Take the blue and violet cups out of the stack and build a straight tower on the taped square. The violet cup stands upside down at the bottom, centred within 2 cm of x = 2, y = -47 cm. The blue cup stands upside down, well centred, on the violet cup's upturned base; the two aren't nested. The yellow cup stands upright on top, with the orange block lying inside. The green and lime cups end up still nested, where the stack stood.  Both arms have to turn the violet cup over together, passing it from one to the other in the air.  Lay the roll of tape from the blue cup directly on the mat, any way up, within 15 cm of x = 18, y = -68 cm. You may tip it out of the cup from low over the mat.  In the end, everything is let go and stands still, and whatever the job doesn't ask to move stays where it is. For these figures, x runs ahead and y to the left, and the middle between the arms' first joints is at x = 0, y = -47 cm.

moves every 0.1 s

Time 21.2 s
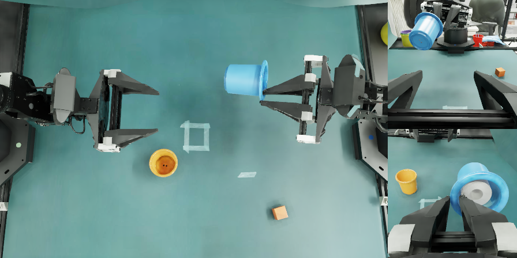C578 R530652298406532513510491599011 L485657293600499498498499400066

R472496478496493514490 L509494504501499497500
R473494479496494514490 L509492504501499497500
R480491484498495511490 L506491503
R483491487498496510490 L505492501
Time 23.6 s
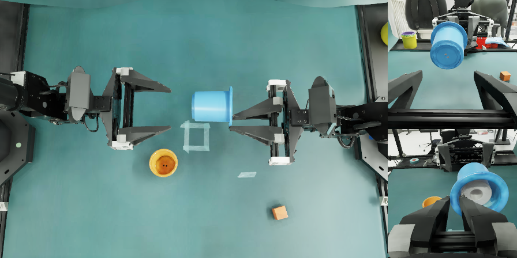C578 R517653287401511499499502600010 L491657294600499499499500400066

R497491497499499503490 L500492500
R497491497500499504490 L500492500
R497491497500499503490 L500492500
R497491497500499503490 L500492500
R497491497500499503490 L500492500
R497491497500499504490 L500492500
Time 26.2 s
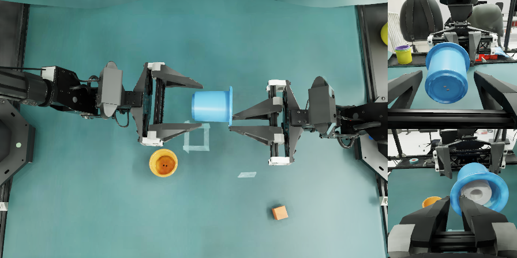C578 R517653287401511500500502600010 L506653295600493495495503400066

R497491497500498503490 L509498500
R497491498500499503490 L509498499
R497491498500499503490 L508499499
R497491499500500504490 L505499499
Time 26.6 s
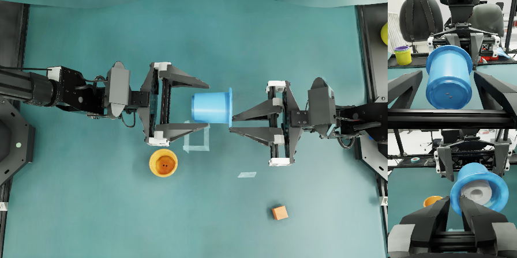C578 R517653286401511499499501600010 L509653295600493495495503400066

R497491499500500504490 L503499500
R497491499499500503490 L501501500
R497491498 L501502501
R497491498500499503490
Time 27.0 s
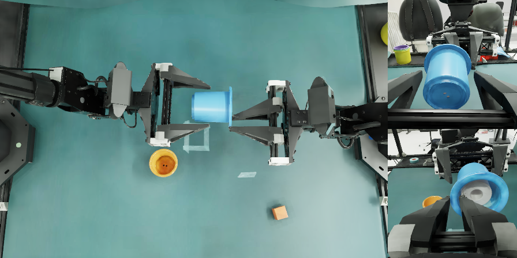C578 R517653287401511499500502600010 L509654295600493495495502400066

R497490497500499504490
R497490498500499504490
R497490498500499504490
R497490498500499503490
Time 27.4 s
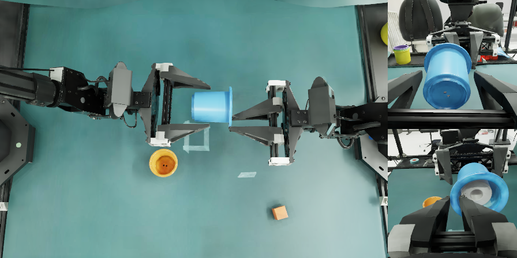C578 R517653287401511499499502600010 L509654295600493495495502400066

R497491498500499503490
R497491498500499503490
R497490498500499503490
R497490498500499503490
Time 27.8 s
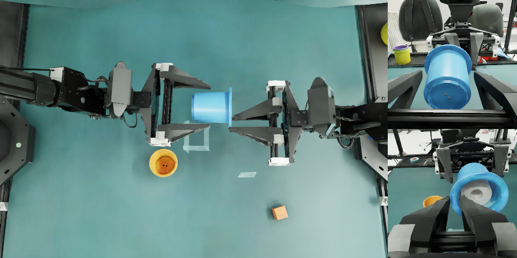C578 R517653286401511499499502600010 L509653295600493495495502400066

R497490498500499504490
R497489499500500504490
R497489499500500504490
R497490498500499504490
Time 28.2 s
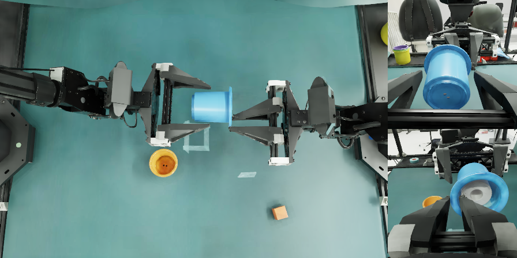C578 R517653287401511499500502600010 L509653295600493495495502400066

R497490497500499504490
R497490498500499503490
R497491498500499503490
R497490498500499504490
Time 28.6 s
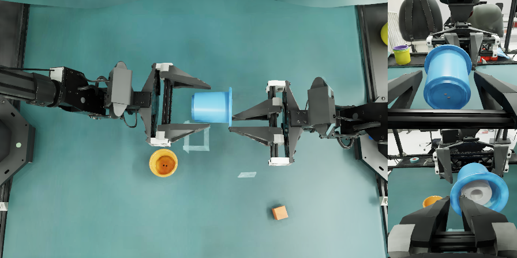C578 R517653287401511499499502600010 L509653295600493495495502400066

R497490498500499504490
R497490498500499503490
R497491498500499503490
R497490499500500503490
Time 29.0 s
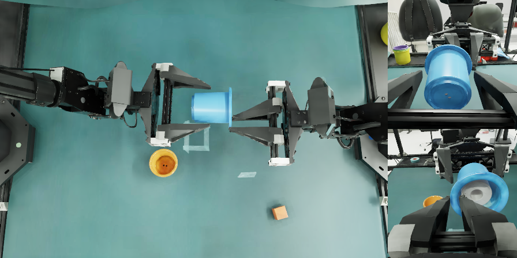C578 R517653286401511499499502600010 L509653295600493495495502400066

R497490499500500504490
R497489498500499504490
R497490497500499504490
R497490498500499504490
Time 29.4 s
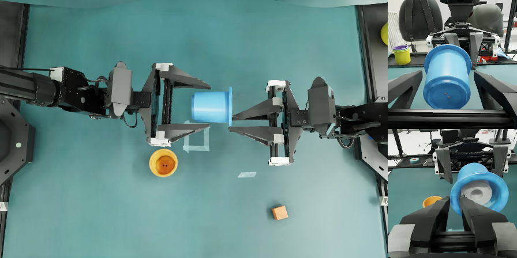C578 R517653287401511499499502600010 L509653295600493495495502400066

R497490498500499503490
R497491498500499503490
R497490498500499503490
R497490498500499504490
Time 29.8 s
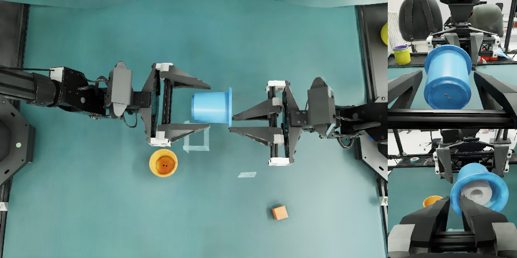C578 R517653286401511499499502600010 L509653295600493495495502400066

R497490499500500504490
R497490499500500504490 L501505501500500501500
R497491498500499503490 L501509502500500502500
R497491497500499503490 L501510503
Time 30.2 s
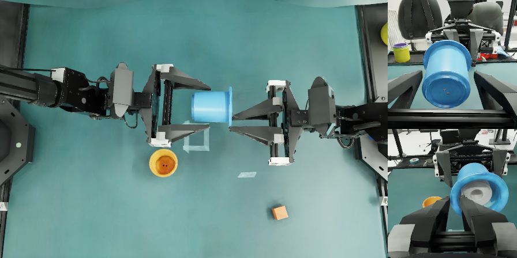C578 R517653287401511499499502600010 L509655294600494494494501400066

R497491498500499503490 L501509504500500502500
R497490498500499503490 L501507505
R497490498500499504490 L501504505
R497490498500499504490 L501502504
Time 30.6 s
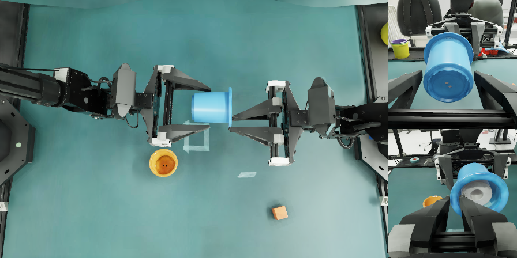C578 R517653286401511499499502600010 L509658295600496494494501400066

R497490498500499504490 L501496501
R497491499500500503490 L500492500500500498500
R497491499500500503490 L500493499
R497491498500499503490 L500493499
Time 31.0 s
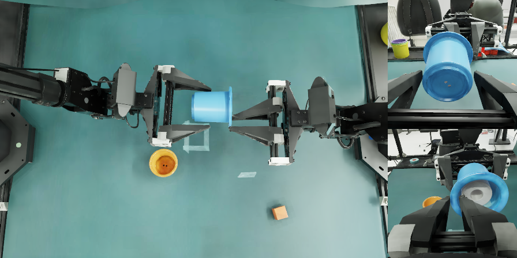C578 R517653287401511499500502600010 L509658295600496494494501400066

R497491497500499503490 L500494499
R497491498500499503490 L500494499
R497490498500499503490 L500494499
R497490498500499503490 L500494499
R497490498500499504490 L500494499
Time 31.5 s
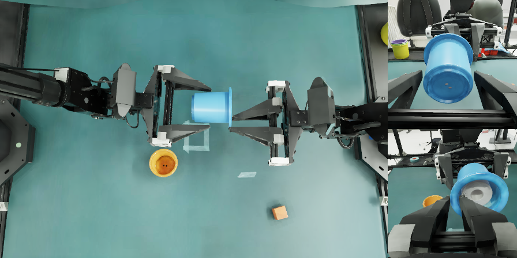C578 R517653286401511499499502600010 L509658295600495494494501400066

R497489498500499504490 L500494499
R497489498500499504490 L500494499
R497490499500500504490 L500494500
R497490499500500504490 L500495500
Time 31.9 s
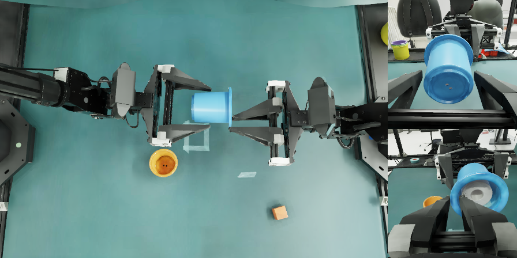C578 R517653287401511499499502600010 L509657295600495494494501400066

R497490498500499504490 L501497499
R497491497500499503490 L501497500
R497491498500499503490 L500498499
R497491498500499503490 L500498500
R497491498500499503490 L500498499
R497491498500499503490 L500498499
R497491498500499503490 L500498499
R497490498500499503490
R497490498500499503490
R497490499500500504490
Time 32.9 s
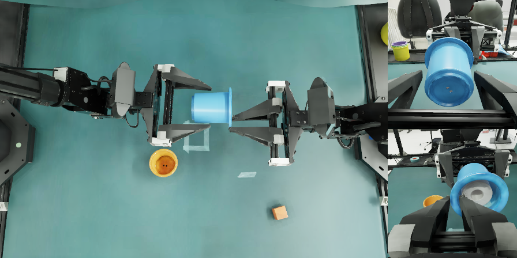C578 R517653286401511499499502600010 L509656295600494494494501400066

R497489499500500504490
R497489498499499504490
R497490498500499504490
R497490498500499504490
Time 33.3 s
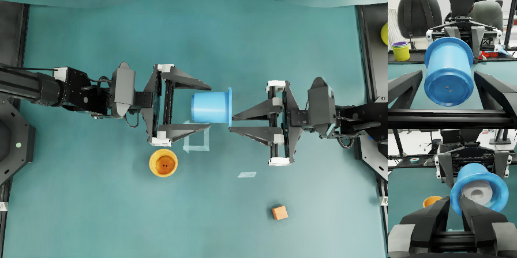C578 R517653286401511499499502600010 L509656295600494494494501400066

R497490498500499503490
R497491498500499503490
R497490499500500503490
R497490499500500504490
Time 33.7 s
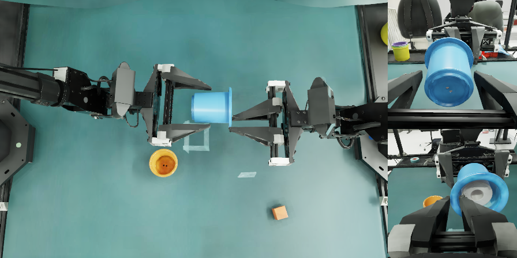C578 R517653287401511499499502600010 L509656295600494494494501400066

R497489498499499504490
R497490497500499504490
R497490498500499504490
R497490498500499503490
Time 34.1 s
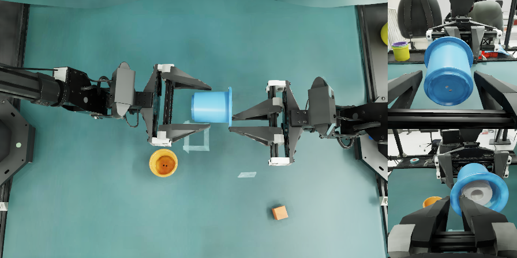C578 R517653287401511499499502600010 L509656295600494494494501400066

R497491498500499503490
R497490498500499503490
R497490498500499504490
R497489499500500504490
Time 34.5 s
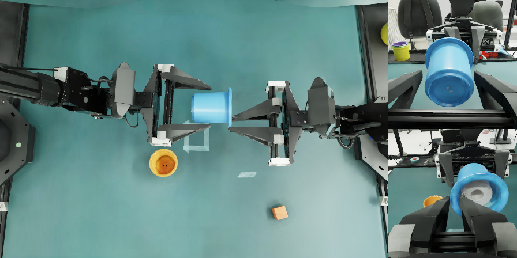C578 R517653286401511499499502600010 L509656295600494494494501400066

R497490499500500504490 L500500500500500500477
R497490498500499504490 L500500500500500500477
R497490497500499503490 L500500500500500500488
R497490498500499503490 L500500501500499500489
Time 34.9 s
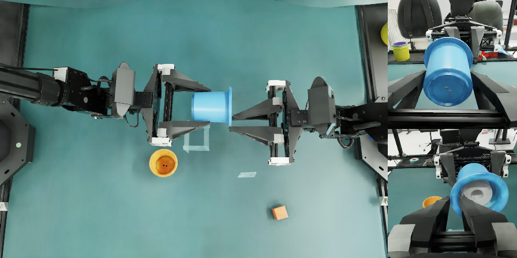C578 R517653287401511499500502600010 L509656295600494494494501400056

R497490498500499504490 L500500500500500500489
R498491498500499504490
R497490498500499504490
R497490498500499503490
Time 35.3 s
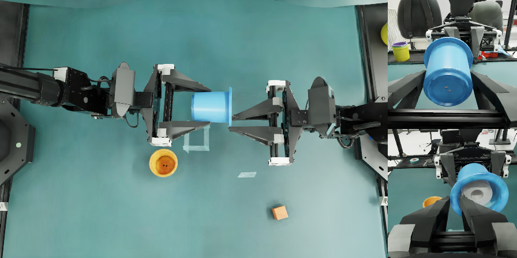C578 R517653287401511499499502600010 L509656295600494494494501400056

R497491497500499503516
R497491498500499503516
R497491498500499503513
R498491498500499503500
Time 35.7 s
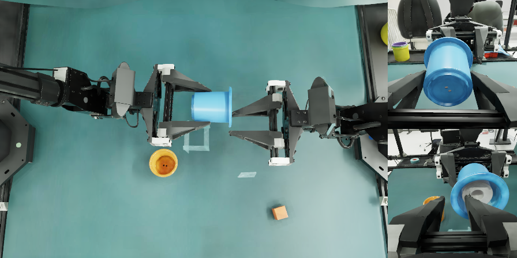C578 R517653286401511499499502600025 L509656295600494494494501400056

R497491498500499503500
R497491499500500503500
R498491499500500503500
R513490499
R527489500501500502500
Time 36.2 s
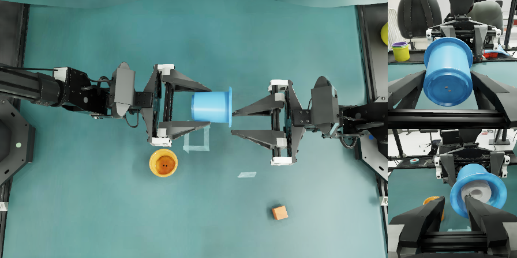C578 R519652287401510499500502600025 L509656295600494494494501400056

R538491501
R535494509503503497500 L506508512500495503490
R530495516505505493500 L511516524499491506490
R527496520506507491500 L515522534499488508490
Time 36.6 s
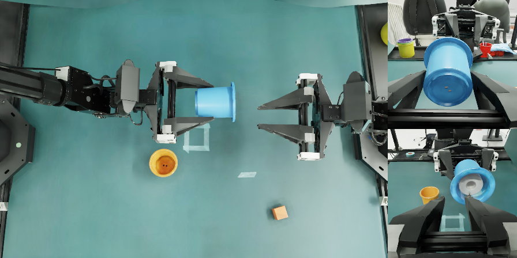C578 R531650290401516504503497600025 L511658298600497500500500400056

R517498514504505494500 L510519526500491506490
R516499514503505493500 L510521529500490507490
R518498518503506491500 L512524532500489508490
R522497523504508490500 L514528537499487509490
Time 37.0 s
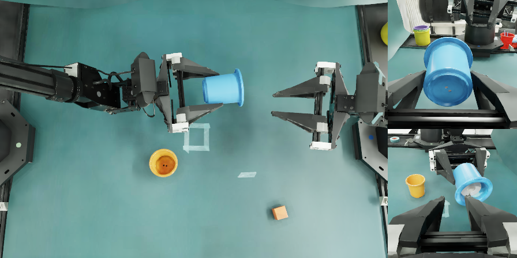C578 R537650296404525512510491599025 L515664307599506511511500401055

R524499525504508488500 L514533535499488511490
R524499525503509487500 L513537531498490512490
R521499523502508489500 L511535523498492511490
R520494523500508489500 L510537517498495512490
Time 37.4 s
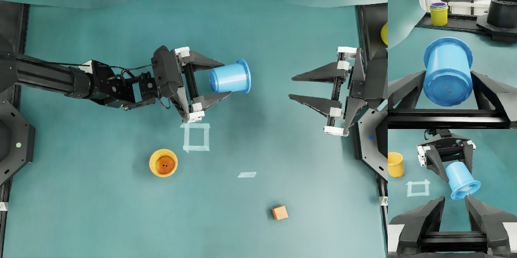C578 R546651305411540522518485597025 L519675316596519521522500402055

R521492526500509487500 L510541512498497514490
R516492521500507490500 L507533509498499511490
R516492521498506488500 L506520506497499514490
R518491523496507486500 L507509507497499518490
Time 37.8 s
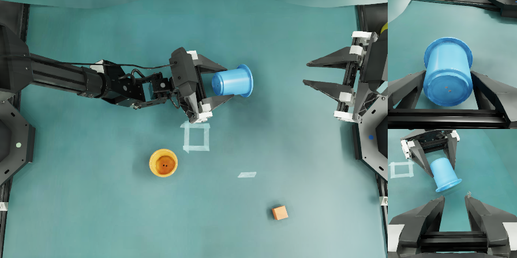C578 R554651312422555529522482596025 L521686317591536521523500403055

R522491526492509485500 L508501507496499521490
R522492526491508485500 L510490507496499520490
R523492525490506484500 L511488506496499520490
R525494524488505484500 L512488506495499520490
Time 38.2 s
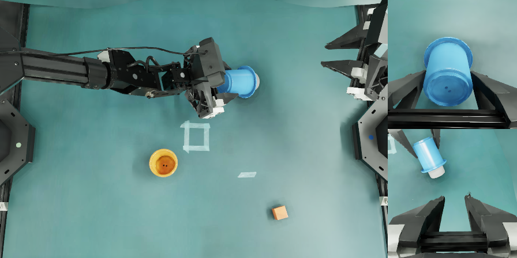C578 R563651320438574528527486595025 L523687318577561519523500403055

R528496524487504483500 L512489505495500521490
R529497524487504483500 L512489505495500521490
R532498523488502484500 L512491503494500519490
R534498522490501485500 L512497504495500519490
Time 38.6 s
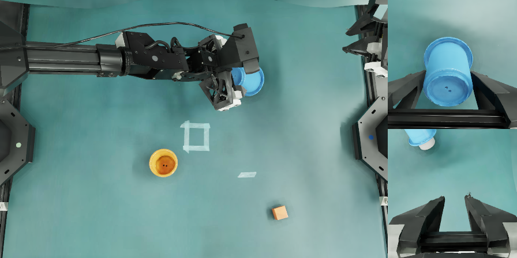C578 R574651328457589517527494596025 L526683319560579514523500403055

R525497518493501489500 L509500504496500514490
R526498516494499490500 L508499504497499513490
R530500516495496490500 L508499505496499514490
R535501518494498490500 L508499506496499514490
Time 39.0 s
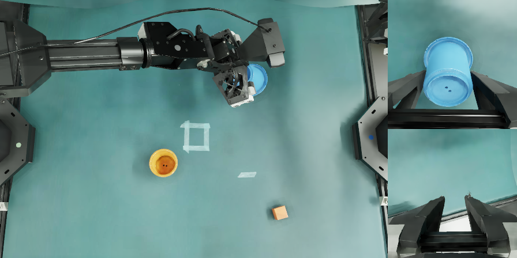C578 R585652332470595509524499597025 L528683320545589510523499403055

R537501517496497490500 L506491504498499509490
R538502515498495491500 L504484504499499504490
R539502515499494491500 L503478503
R541503514498494491500 L502477503
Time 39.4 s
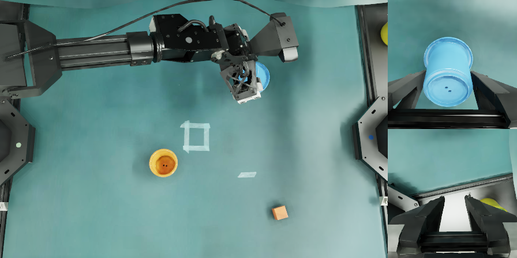C578 R599654337481598503517500599025 L529679320538592508523499403055

R541503514499494491500 L502473503
R541503514499494491500 L503468503
R541504515499494491500 L496469507499498502490
R541504514499494491500 L489470511498497505490
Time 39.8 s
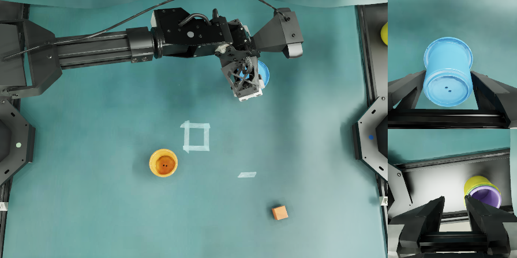C578 R613656341492600500508501600025 L528675320534594506523498403055

R541504514499494491500 L483471516498496507490
R534515512500495492500 L477477521497494509490
R527525511500497494500 L474482524497493511490
R521528508500497495500 L475485522497494510490
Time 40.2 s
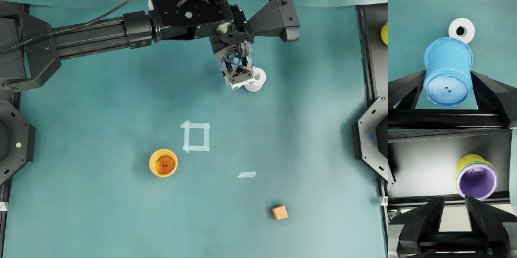C578 R624663345500600499502501600025 L520671324520598503528498404055

R512517504500498497500 L472492522496494513490
R506507502 L468497523495494516490
R502501501 L476500519497495512490
L480514516497495510490
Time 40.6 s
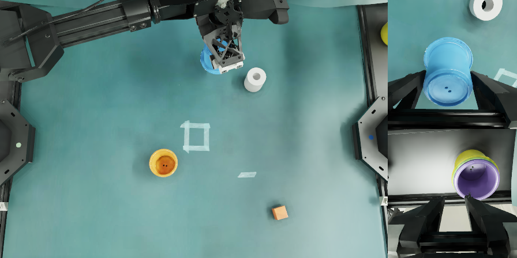C578 R626666345502600499501501600025 L510670329504600499533497406055

L484526513498496509490
L483532512498497509490
L485536509498497507490
L489536507498498505490
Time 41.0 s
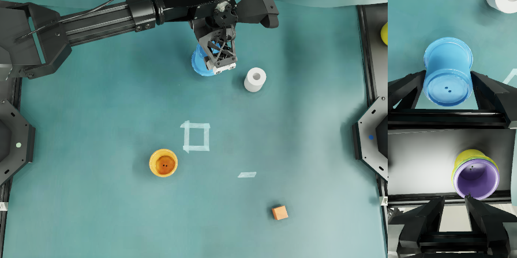C578 R626666345502600499501501600025 L506679331497600496536498407055

L493532505499498503490
L494527504
L495523503
L495520503
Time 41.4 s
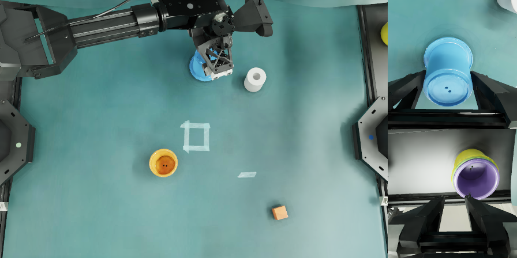C578 R626666345502600499501501600025 L505687331496600496536498407055

L495516504
L496511504
L495510504
L496508504
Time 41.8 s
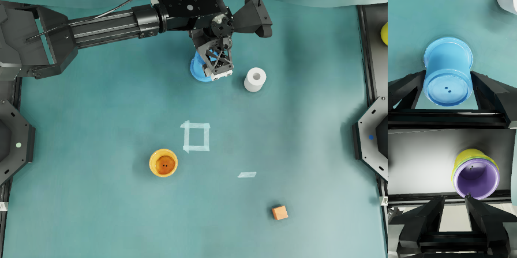C578 R626666345502600499501501600025 L506688331496600496536498407055

L497506504500499501490
L499502504
L500501504501499500490
L501499504
L500499504
L500499503
L500499504
L500499502
L501499503
L501499503
L501499503
L500500502
L500499502
L500499502
L500499502
L500499502
L500499502
L500499503
L500499502
L500499502
L500499502
L500499502
L500499502
L500499502
L500499502
L500499502
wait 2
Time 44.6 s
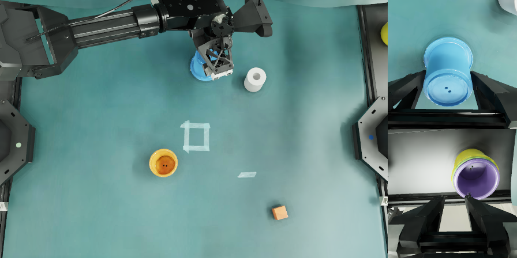C578 R626666345502600499501501600025 L506688332496600497537498407055

hold
R499511500 L500500501500500499514
R498520500499499500500 L500500501500500500512
R498524499 L500500500500500500509
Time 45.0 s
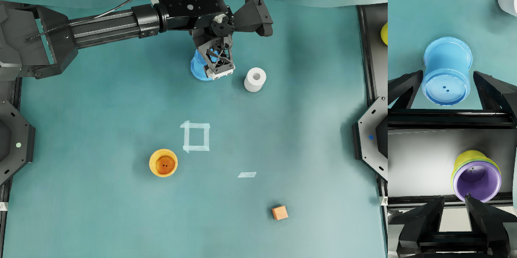C578 R626670346502600499501501600025 L506688332497600497537498407065

R497515499
R498513499
R498512500
R498513500
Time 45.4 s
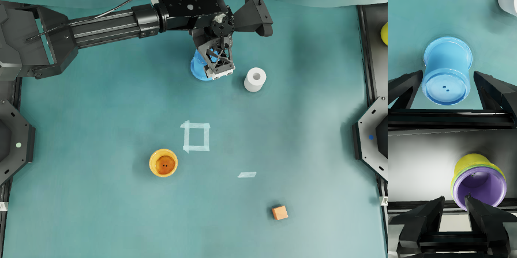C578 R626674346502600498500502600025 L506688332497600497537498407065

R498509500
R498508499
R499508498
R498509499
